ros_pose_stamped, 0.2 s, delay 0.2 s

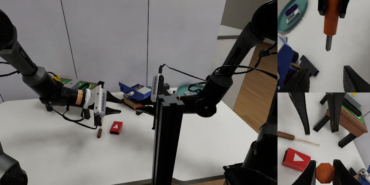R 256 -23 158, 54 78 -31, 75 -28 60, 16. L 288 56 146, 20 -86 -46, -82 12 -57, 35. Camera -224 70 498, 85 -16 -50, -18 -98 0
right_pose: {position: {x: 0.2556, y: -0.0230, z: 0.1578}, orientation: {x: -0.550, y: -0.596, z: -0.580, w: 0.081}}
right_gripper: {position: 0.0164}
left_pose: {position: {x: 0.2880, y: 0.0556, z: 0.1456}, orientation: {x: 0.447, y: -0.728, z: 0.491, w: 0.166}}
left_gripper: {position: 0.0346}

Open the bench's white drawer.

right_pose: {position: {x: 0.3044, y: -0.0335, z: 0.1759}, orientation: {x: -0.679, y: -0.503, z: -0.522, w: 0.110}}
right_gripper: {position: 0.0000}
left_pose: {position: {x: 0.3125, y: 0.0947, z: 0.1437}, orientation: {x: 0.590, y: -0.643, z: 0.481, w: 0.083}}
left_gripper: {position: 0.0356}
